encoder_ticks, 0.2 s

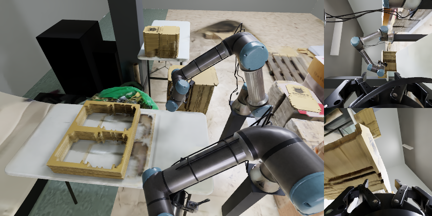R joints 99 -62 98 -53 -145 -86, 410 -289 187, -41 -89 -17, -36 -1 93, 84. L joints 111 -54 78 -24 -148 90, 466 353 264, -19 -98 0, 0 0 -100, 87. Camera 519 698 948, 7 -70 -71, -100 -10 0
3179,1344,3158,1447,401,1074,84,3314,1433,2937,1772,369,3071,87

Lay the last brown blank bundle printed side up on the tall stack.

3171,1209,3277,1151,442,1166,88,3314,1433,2937,1772,369,3071,88
